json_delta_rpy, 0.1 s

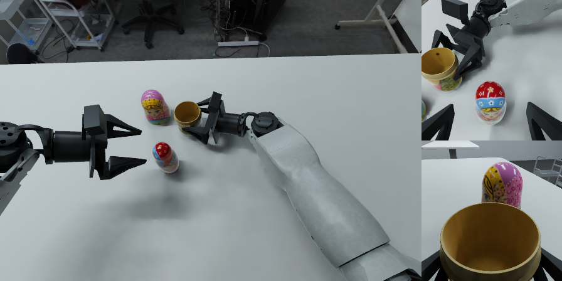R 576 62 50, 27 95 -14, 96 -27 1, 73. L 441 158 156, 22 -83 -52, -97 -26 0, 71. Camera 254 -10 559, 44 3 -90, -1 -100 -3

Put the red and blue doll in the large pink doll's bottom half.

{"right": {"grip": 0.36}, "left": {"position": {"x": 1.8, "y": -1.6, "z": 0.6}}}
